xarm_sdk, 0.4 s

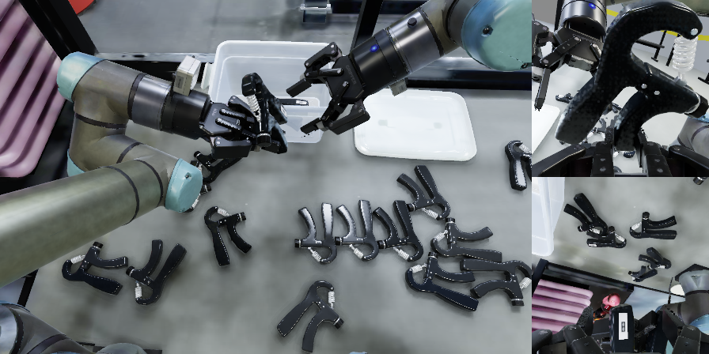R 436 -25 335, -18 79 -58, -95 -30 -12, 73. L 380 17 327, -14 -95 -27, -96 7 26, 25. Camera 75 1 765, 47 5 -88, 5 -100 -2
right.set_servo_cartesian([436.3, -24.7, 334.8, -168.6, 53.5, -63.0])
right.set_gripper_position(710)
left.set_servo_cartesian([379.8, 16.8, 327.1, 136.2, -68.2, -52.7])
left.set_gripper_position(239)

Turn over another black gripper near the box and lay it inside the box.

right.set_servo_cartesian([398.2, -11.2, 375.5, -137.1, 61.3, -41.7])
right.set_gripper_position(707)
left.set_servo_cartesian([379.9, 16.8, 327.0, 135.9, -68.1, -52.4])
left.set_gripper_position(1)
